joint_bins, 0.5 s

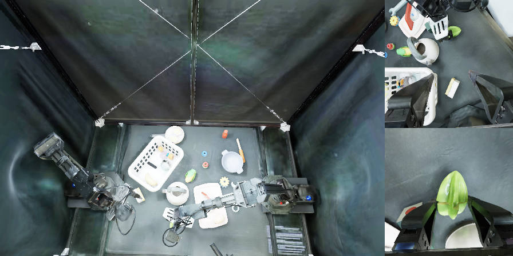R joints 13 39 -17 2 53 -58, -141 73 20, -9 22 -97, 33 93 17, 48. L joints -40 -42 43 22 59 -12, -99 239 227, -8 -58 -81, -83 48 -27, 61. Camera -228 1 1248, 45 0 -89, 2 -100 1

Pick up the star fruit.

126 127 131 128 126 126 217 128 128 128 128 128 128 255
